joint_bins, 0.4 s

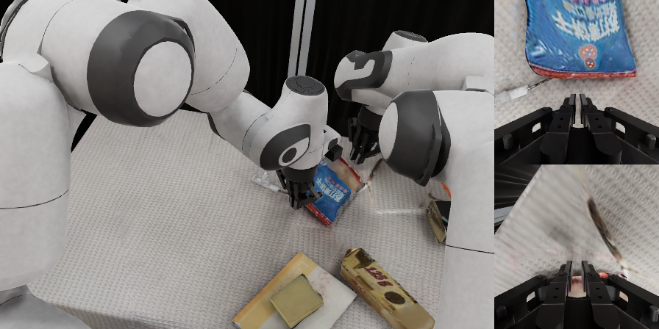R joints 4 52 2 -78 9 123 5, 703 -146 34, -12 14 -98, -76 -65 0, 13. L joints -12 29 -14 -122 13 152 -43, 514 -16 42, 2 -3 -100, -61 -79 1, 6. Camera -120 -48 819, 67 16 -72, 23 -97 0

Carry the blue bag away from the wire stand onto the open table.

128 128 128 128 129 128 128 38 127 130 129 129 128 129 128 19
